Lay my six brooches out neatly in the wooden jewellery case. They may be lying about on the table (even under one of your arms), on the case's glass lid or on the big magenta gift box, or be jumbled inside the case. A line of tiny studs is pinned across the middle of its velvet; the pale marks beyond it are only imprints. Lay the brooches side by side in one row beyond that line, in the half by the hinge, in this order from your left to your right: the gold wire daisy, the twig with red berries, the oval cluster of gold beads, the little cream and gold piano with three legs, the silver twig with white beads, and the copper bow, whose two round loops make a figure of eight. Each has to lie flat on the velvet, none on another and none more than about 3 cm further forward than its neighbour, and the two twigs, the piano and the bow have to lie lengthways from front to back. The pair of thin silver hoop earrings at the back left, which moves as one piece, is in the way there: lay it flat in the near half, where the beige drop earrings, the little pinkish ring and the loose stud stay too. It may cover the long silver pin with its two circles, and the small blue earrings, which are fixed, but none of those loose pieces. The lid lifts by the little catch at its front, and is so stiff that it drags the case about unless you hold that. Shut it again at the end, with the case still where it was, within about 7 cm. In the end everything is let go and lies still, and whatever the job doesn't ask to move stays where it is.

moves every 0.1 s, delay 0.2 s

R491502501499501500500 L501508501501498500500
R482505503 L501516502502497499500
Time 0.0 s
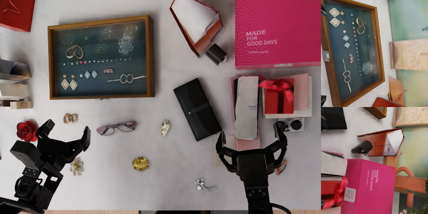C606 R502677239488558581599498517108e514613113 L387677239511557581599501486107e373614114

R461508507497502501460e505516514 L504535503503493499460e496512511
R446514508494503501460e501524522 L504549505504490499460e498520518
R434513510494500502460 L509551502503493499460
R433513511494502502460 L507544503503493499466
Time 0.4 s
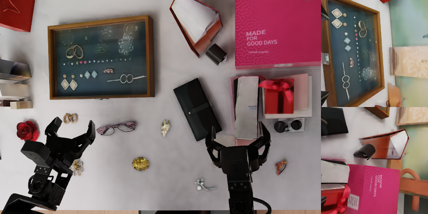C606 R493680240492562578599498512091e513617117 L387686240504553585600501494090e374617117

R433511512495503501461 L506530503502494499479e498516517
R432510512495502501473e472527534 L504520503501496500490e487510515
R432510511494502501488e480526540 L503508502
R432509512495502501500 L502503500
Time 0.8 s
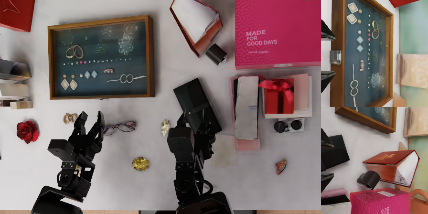C606 R467687243495569572600499508035e502628127 L389701241496550587600500504047e376624123

R439507511496501501500 Le481500506
R448506511496500500500e499521552 Le476500508
R465503509e501514541 L502500501
R479501508500499499500 L502500500
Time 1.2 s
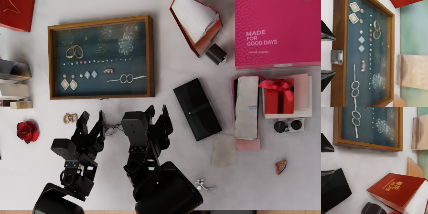C606 R442691245498576565600500503028e496637144 L389703242495550587600500505047e371625126

R491502503
R496499502e502502507 Le488499505
Le488500505
hold
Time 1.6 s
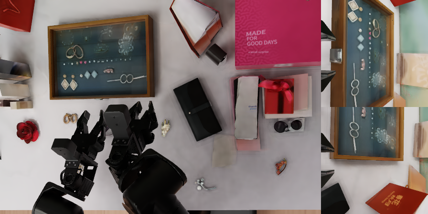C606 R434692248498577564600500504028e495640154 L389703242496550587600500504047e369625127

hold
hold
hold
hold
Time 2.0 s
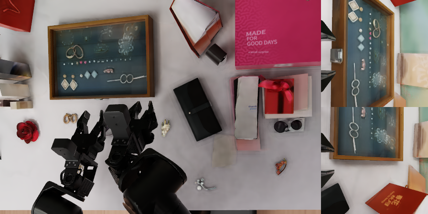C606 R434692248498577564600500504028e496641155 L390703242496550587600500504047e367625128

hold
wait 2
L500509507
L500518514
L501518518
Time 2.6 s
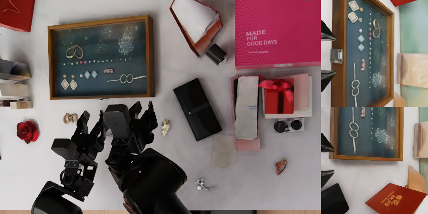C606 R434692248498577564600500504028e496641155 L389703242496550587600501504047e367626129

L501514517e496512521
L501507514e491508517
L501502511
L501500506500501500460
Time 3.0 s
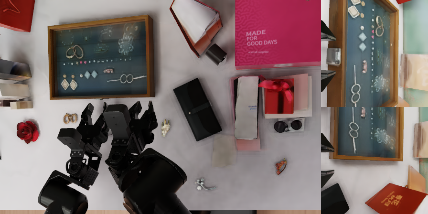C606 R434692248498577564600500504028e496641155 L389710248496550587600500505047e367630135

L500501502500500500460
L500501500500500500466
L500500500500500500471e496500502
L500500500500500500471e496500502
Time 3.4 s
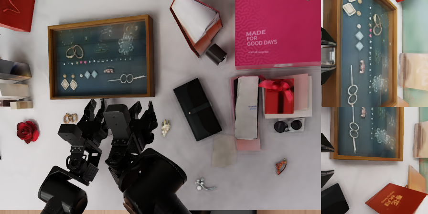C606 R434692248498577564600500504028e496641155 L389710250496549587600500504030e366631138

L501501500500500500471
L500500500
hold
hold
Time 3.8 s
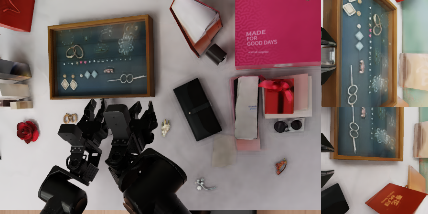C606 R434692248498577564600500504028e496641155 L389710251496549587600500504030e365631138

L500492501498500500490
L500483502496500500490
L500467506494500500490
L500455510493500500490
L499448516495501499490
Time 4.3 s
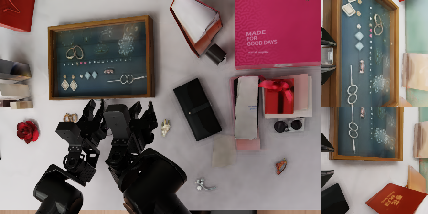C606 R434692248498577564600500504028e496641155 L389707250496555583600501504030e362630137

L499447520495500499490
L498449523495500500490
L498450527497500500490
L497461524499500500490
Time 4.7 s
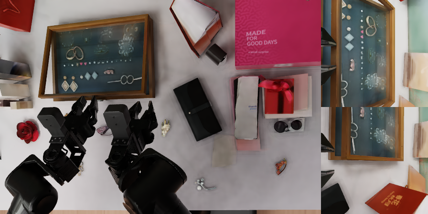C606 R434692248498577564600500504028e496641155 L390692252497568573600500504030e357628138

L497470520501499500490
L497482512
L498488509503499500490
L498492505
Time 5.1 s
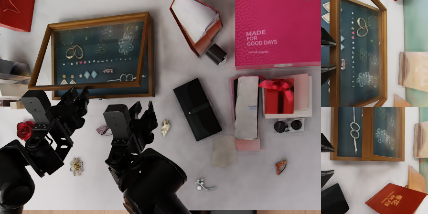C606 R434692248498577564600500504028e496641155 L390682258498572569600500503030e357631145

L498493505
L498493505
L498493505
L499494504
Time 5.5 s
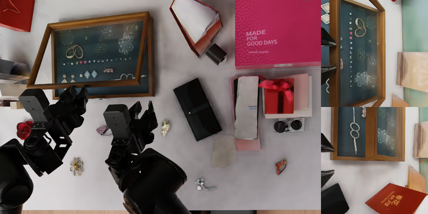C606 R434692248498577564600500504028e496641155 L389681259498572570600500503030e357631145

L499496503
L499498502
hold
hold
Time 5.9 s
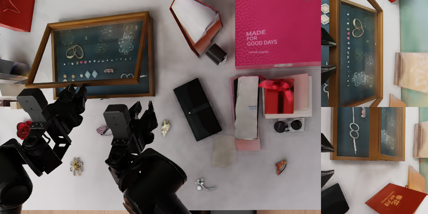C606 R434692248498577564600500504028e496641155 L389679260497571571600500504030e357631146

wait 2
R499506507 L500500502500500501521
R497512515 L500501504500500501521
R496522530 L501503501499500500518
R495530541e502506550 L503508495498501499505
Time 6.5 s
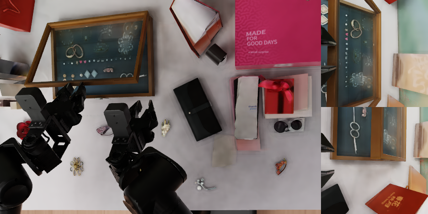C606 R434694249498577564600499504028e496641157 L389678261496569572600501504038e357632146

R497531534e503504544 L503510490501501499500
R500529522 L502512486503501500500
R499522508 L505524477504502500500
R499513503 L505532474507502500500
